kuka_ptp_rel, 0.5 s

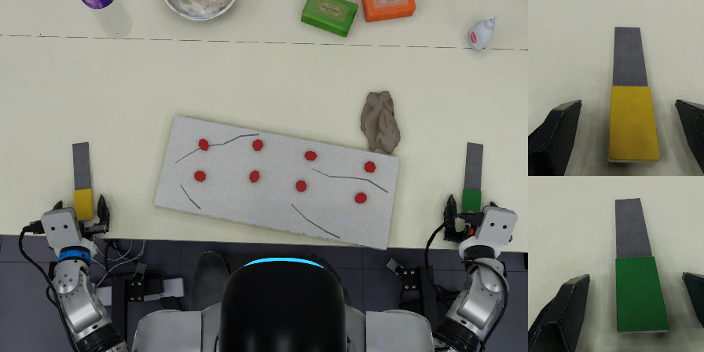R joints 16 -19 -36 -7 20 22 28, 209 -353 11, 87 -15 -46, -18 -98 -2, 70. L joints 22 23 38 -12 -24 24 -26, 210 352 15, 88 14 -45, 16 -99 1, 70. Camera 76 23 921, 20 0 -98, 0 -100 0

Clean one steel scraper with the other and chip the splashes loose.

R: PTP_REL {A1 -1.33, A2 0.02, A3 0.49, A4 3.35, A5 -0.73, A6 -2.76, A7 0.18}
R: GRIP(28.8)
L: PTP_REL {A1 -1.29, A2 -0.25, A3 -0.58, A4 3.41, A5 0.89, A6 -3.00, A7 -0.81}
L: GRIP(28.8)
